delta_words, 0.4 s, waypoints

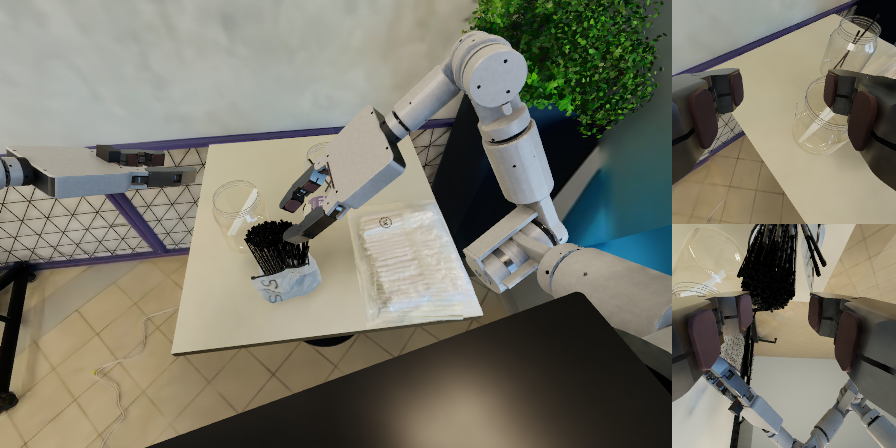R -100 550 423, -67 73 -12, 16 -1 -99, 72. L -392 537 583, 43 59 68, 84 1 -54, 100. Base. Head -19 55. Camera 820, 0 80 60, 100 0 0

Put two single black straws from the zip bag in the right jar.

R left 1 tipaway 0 open 1 L right 0 tipaway 0 close 1 B487485507 E500499
